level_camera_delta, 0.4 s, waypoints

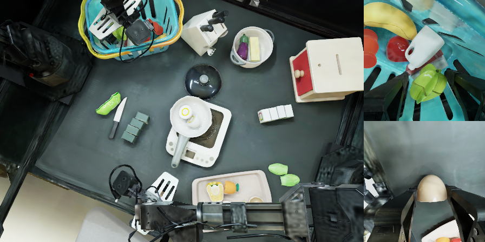R -54 684 -116, 0 100 0, 54 0 84, 37. L -167 637 355, 1 100 0, -67 1 -74, 55. Camera 706, 1 99 15, 100 -1 0

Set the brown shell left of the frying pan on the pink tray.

R499480500500500500463 L499480500500500501499
